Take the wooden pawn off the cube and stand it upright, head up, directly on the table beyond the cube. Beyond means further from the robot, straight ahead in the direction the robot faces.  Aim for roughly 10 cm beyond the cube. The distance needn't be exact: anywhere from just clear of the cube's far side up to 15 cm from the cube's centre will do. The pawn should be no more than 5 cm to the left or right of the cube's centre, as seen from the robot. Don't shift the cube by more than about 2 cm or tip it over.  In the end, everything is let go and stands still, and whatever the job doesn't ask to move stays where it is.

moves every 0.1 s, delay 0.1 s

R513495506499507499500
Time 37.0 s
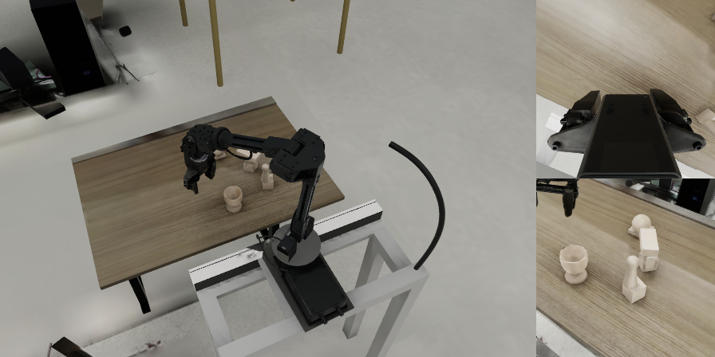C551 R461718425493600504440499420051

R523489510499514500500
R530487514499516500500
R532487515499516500500
R528489514499514500500
R530491514499513500500
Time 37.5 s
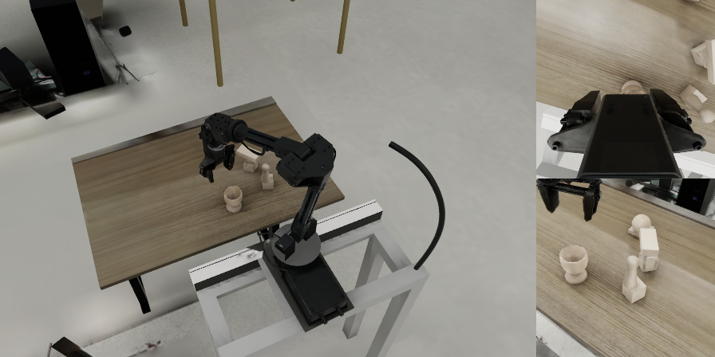C551 R474714431496600504424499435051

R531491514499513500500
R530492513499513500500
R530494513500513500500
R530497513500512500500
R526497511500511500500
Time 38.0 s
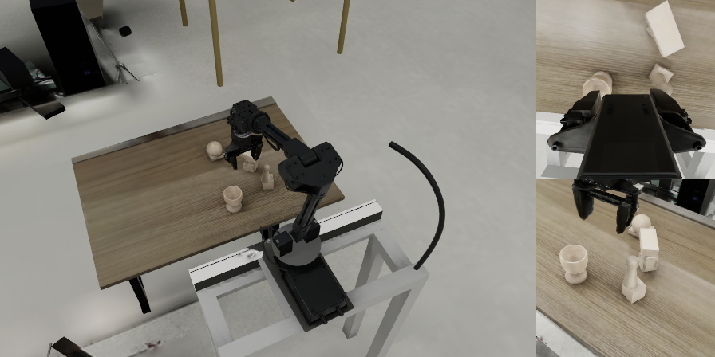C551 R491712439498600503412499453051

R519498508499508500500
R513501506499508500500
R511504505500510500500
R508505504500509500500
R507504503499508500500
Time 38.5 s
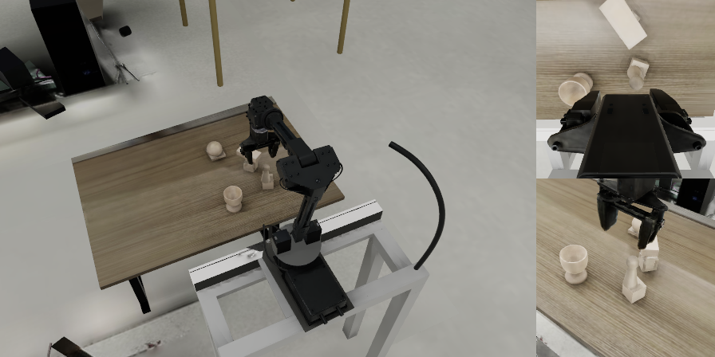C551 R498713440499600501407499464051

R505502503499505500500
R502505502500503500500
R500506501
R499507501
R499507501
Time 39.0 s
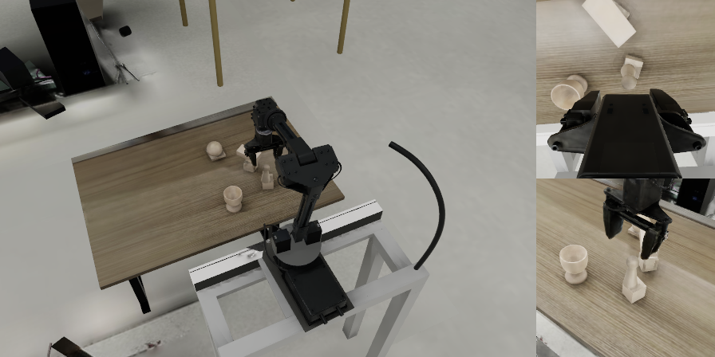C551 R499716441499600500405499468051

R499503501
hold
R499499502
R499499502
R498500501
R498500501
hold
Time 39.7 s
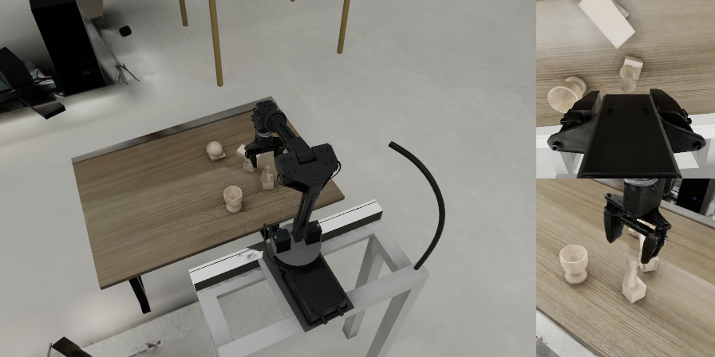C551 R500717441499600500405499469051

hold
R500506501
R501512502
R502519500
R502523499
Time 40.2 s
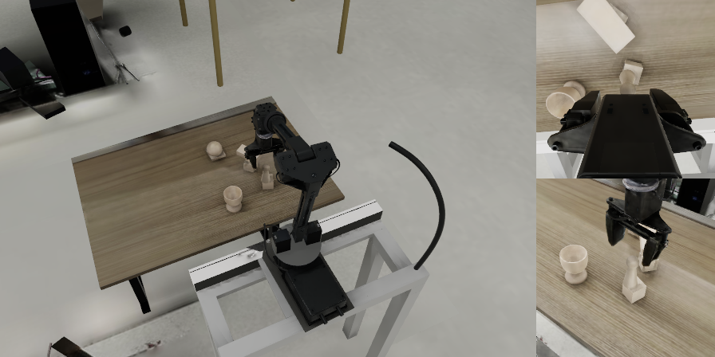C551 R499721442499600502405500469051

R502520498
R501515498
R501510499
R500508499
R500506499
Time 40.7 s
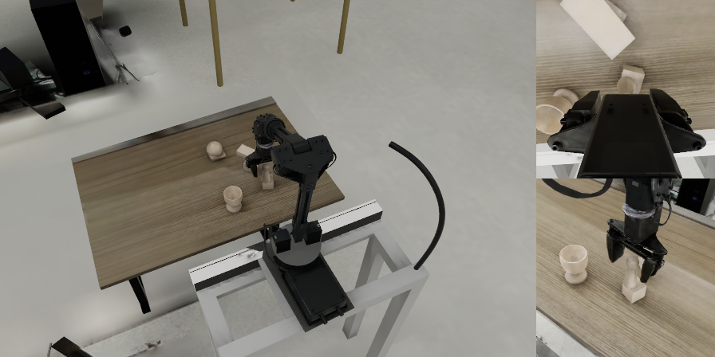C551 R500728442499600501405500469051

R500504499
R500503499499500500460
R500501499499500500460
R501501498499500500464
R501500499500500500482
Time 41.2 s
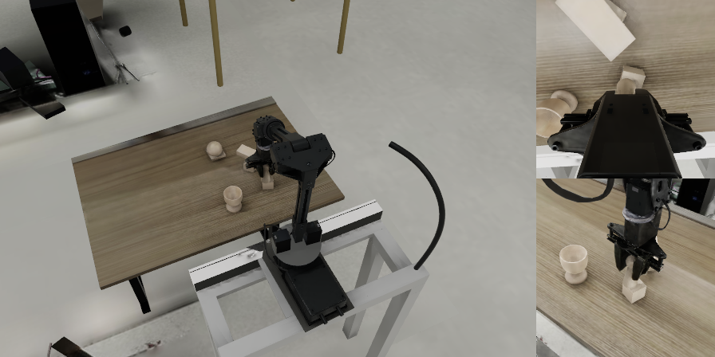C551 R500729442499600501405500469019

R500500499500500500482
R500501499499500500482
R500494500
R501489500
R500482505
R500477507
R498482507
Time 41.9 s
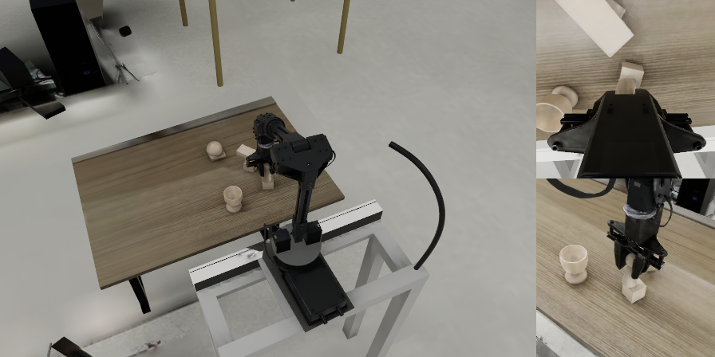C551 R500725442500600498405500470019

R499493503
R500497500
R500497500
R500497500
R499497501
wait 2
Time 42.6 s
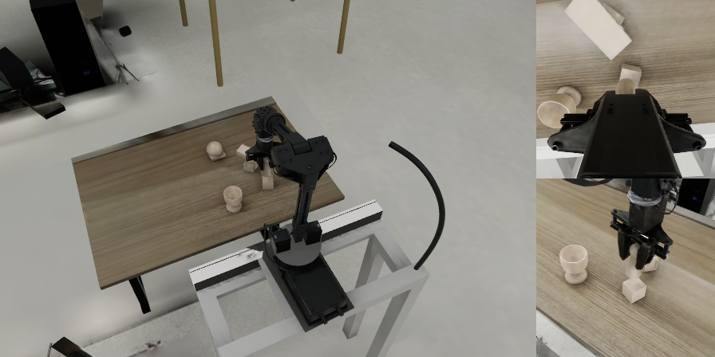C551 R500723443500600499405500470019

hold
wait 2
R508499508501505500490
R515498517500511500490
R515498527500514500490
R512500533499513500490
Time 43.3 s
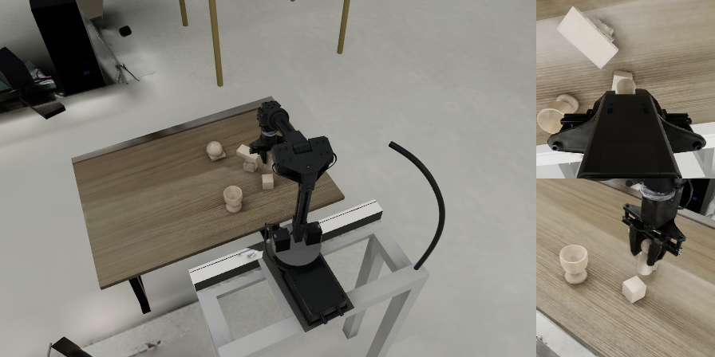C551 R503720449499600503402499479019

R508502528498510500490
R499507528499510500490
R490510530499510500490
R488511529498509500490
R487518522498509500490
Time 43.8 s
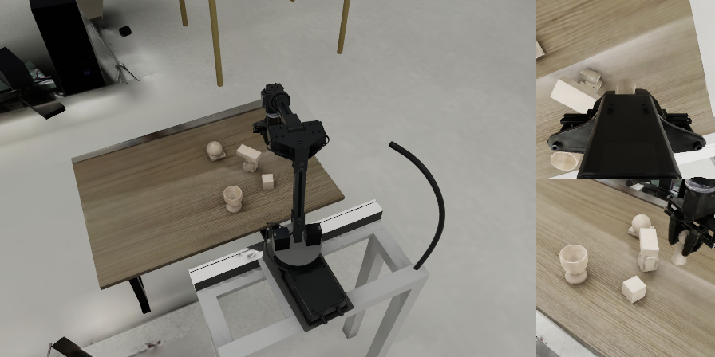C551 R503722466499600502400499500019

R485522515499509500490
R485522511499507499490
R489515508499504500490
R493513505500505500490
R495514504500508500490
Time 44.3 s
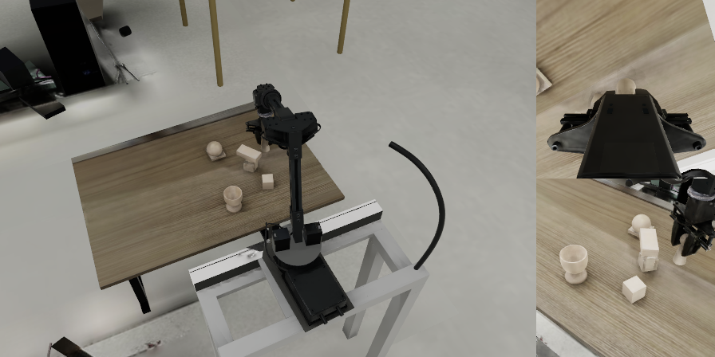C551 R499729469500600500401500511019

R495514502500507500490
R496513501500505500490
R497511500500506500490
R497510500500508500490
R497510500499509500490
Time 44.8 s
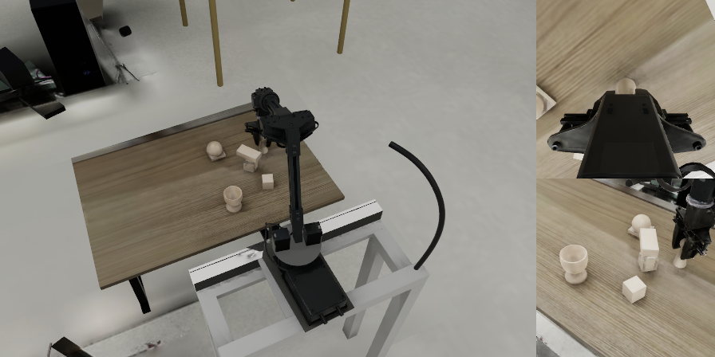C551 R498733471500600501403499525019

R498510500499505500490
R498511499
R498508499
R499505499
R499505498
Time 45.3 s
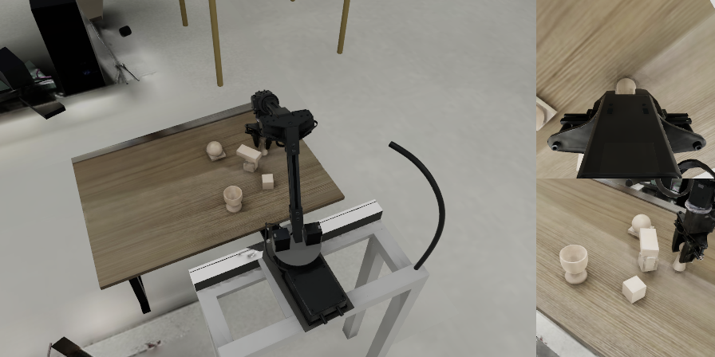C551 R498735471500600501404499528019

R498504499
R498504499
R498504499
R499503499
hold
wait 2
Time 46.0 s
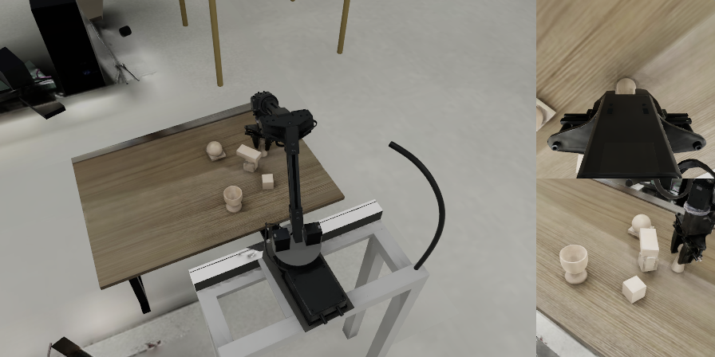C551 R497735471500600501404500528021

hold
R499500500500500500523
R499500500500500500523
R500500500500500500517
hold
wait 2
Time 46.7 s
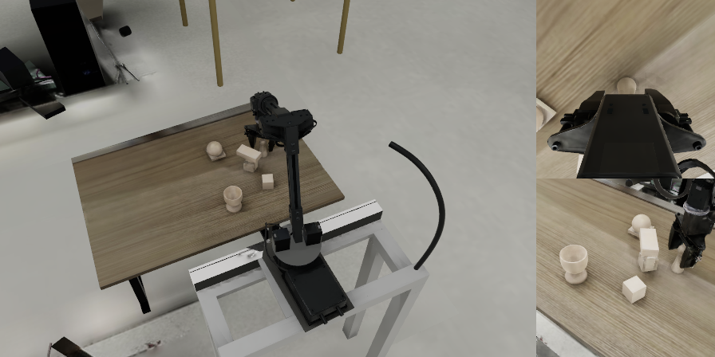C551 R497735471500600501404500528040

hold
R501494500500500500511
R500488500500500500511
R500478499501500500506
R501474497
R501463495
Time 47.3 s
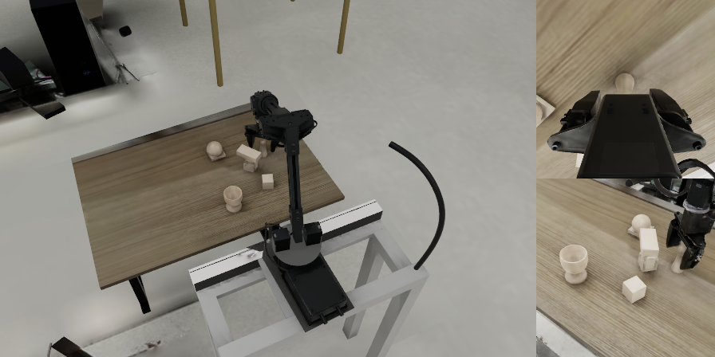C551 R498732469500600499404500528050

R502457492
R502464491
R502473491
R502485495
R501493498
